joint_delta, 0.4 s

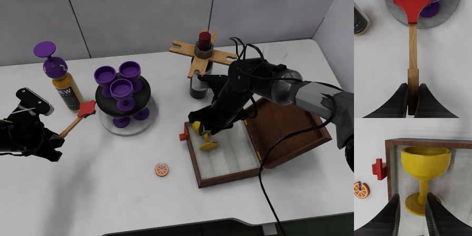R joints 24 110 -72 16 54 9, 328 -110 98, 2 28 -96, 12 -95 -28, 23. L joints 1 83 -47 -28 39 63, 317 250 138, 34 -27 -90, -64 -76 -1, 11. Camera 17 1 694, 51 -5 -86, -10 -99 0

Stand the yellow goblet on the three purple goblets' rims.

R498506505500493496499 L500500500500500500489
